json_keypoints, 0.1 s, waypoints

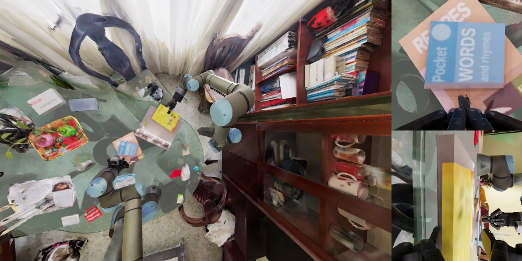R 454 -126 41, -36 89 -27, -10 25 96, 59. L 371 361 64, 11 -13 -98, -77 -64 0, 0. Camera 367 -52 996, -17 -16 -97, -59 -77 23
{"right": {"points": [497.5, -232.6, 73.5, 457.9, -135.3, 3.3, 449.8, -115.8, 79.4]}, "left": {"points": [357.9, 377.1, 182.6, 363.6, 354.6, 64.5, 378.9, 367.4, 64.5]}}

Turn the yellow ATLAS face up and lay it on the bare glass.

{"right": {"points": [495.6, -229.0, 75.0, 457.0, -132.3, 3.4, 448.1, -112.0, 79.6]}, "left": {"points": [357.8, 377.4, 182.6, 363.5, 354.4, 64.5, 379.0, 367.5, 64.5]}}
